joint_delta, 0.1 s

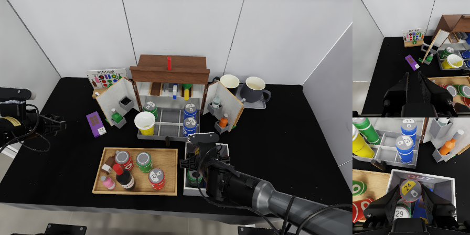R joints 52 83 -40 -47 35 81, 259 -123 81, 59 8 -80, 13 -99 0, 50. L joints -4 57 -52 1 44 -2, 296 297 222, 68 -2 -73, -3 -100 0, 23. Camera 21 -49 638, 57 1 -82, 2 -100 0

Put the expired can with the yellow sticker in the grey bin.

R496502498509502488496 L500500500500500500501
